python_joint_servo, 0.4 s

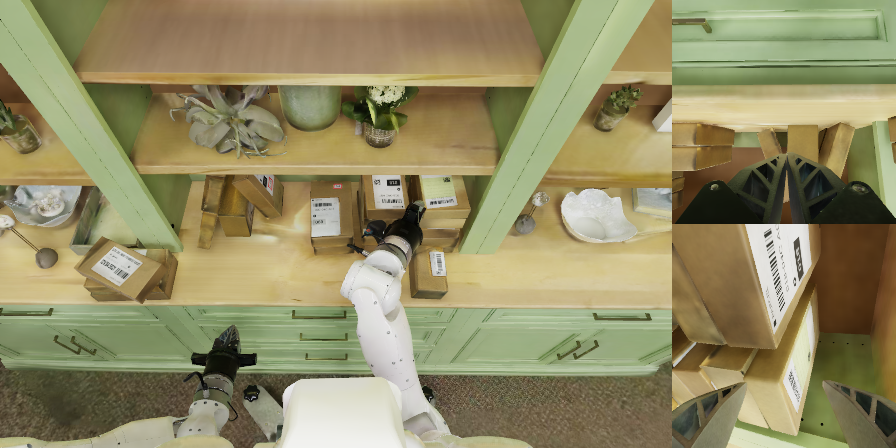R joints 105 100 -110 -111 -130 36 72, 567 -198 238, 82 -45 -36, 31 -17 93, 57. L joints 62 -2 11 -135 131 30 -59, 347 266 72, 91 -2 -40, 2 100 1, 0. Camera -3 3 1085, 54 0 -84, -1 -100 -1
right.servo_j([1.825, 1.747, -1.921, -1.937, -2.270, 0.621, 1.252])
right.gripper.move(0.057)
left.servo_j([1.074, -0.036, 0.188, -2.360, 2.284, 0.519, -1.029])
left.gripper.move(0.000)

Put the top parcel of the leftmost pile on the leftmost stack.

right.servo_j([1.673, 1.664, -1.951, -2.085, -2.167, 0.592, 1.178])
left.servo_j([1.074, -0.049, 0.187, -2.351, 2.242, 0.611, -1.052])
left.gripper.move(0.041)
